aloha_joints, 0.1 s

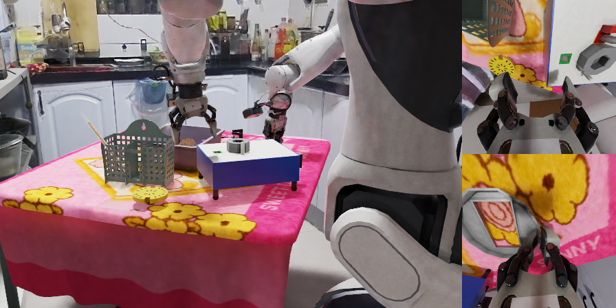R joints -1 -40 -38 -75 34 32 36, 485 -373 17, 20 -7 -98, -26 -96 1, 3. L joints 5 -70 15 -73 -11 7 -68, 464 80 137, -2 -9 -100, -65 -76 8, 92. Camera -159 890 395, 52 -81 -28, -84 -54 0
[0.079, -1.225, 0.254, -1.271, -0.195, 0.131, -1.191, 0.73, -0.013, -0.701, -0.670, -1.315, 0.589, 0.564, 0.623, 0.02]

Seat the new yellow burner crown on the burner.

[0.095, -1.186, 0.261, -1.251, -0.177, 0.079, -1.153, 0.77, -0.013, -0.701, -0.670, -1.315, 0.589, 0.564, 0.623, 0.00]
